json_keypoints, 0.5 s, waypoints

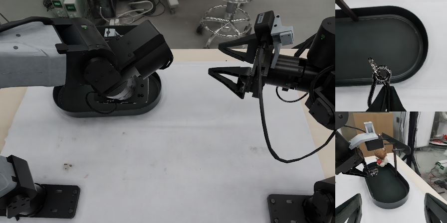R 246 -86 204, 32 94 -11, 95 -33 -1, 68. L 230 110 117, 51 6 -86, 4 -100 -4, 4. Camera -80 -1 554, 50 3 -86, 4 -100 -1
{"right": {"points": [207.0, -199.0, 217.7, 204.2, -71.9, 204.6, 287.4, -100.6, 203.6]}, "left": {"points": [169.1, 102.8, 220.1, 230.2, 97.5, 116.2, 229.2, 121.6, 117.2]}}

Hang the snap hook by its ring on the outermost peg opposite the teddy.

{"right": {"points": [206.8, -198.9, 218.1, 203.8, -71.6, 204.9, 287.7, -100.8, 203.9]}, "left": {"points": [211.9, 80.7, 319.9, 233.1, 70.4, 201.8, 233.8, 90.4, 201.8]}}
